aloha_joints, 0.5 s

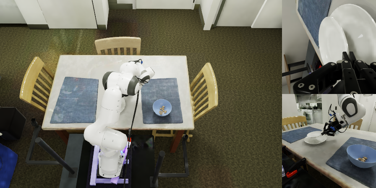R joints -15 42 -6 -102 35 91 106, 458 -20 71, -43 73 -53, 29 -44 -85, 5. Camera -462 -212 1563, 54 1 -84, 4 -100 1
[-0.263, 0.735, -0.113, -1.785, 0.617, 1.591, 1.841, 0.06]

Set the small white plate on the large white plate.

[-0.261, 0.747, -0.112, -1.777, 0.595, 1.578, 1.836, 0.00]
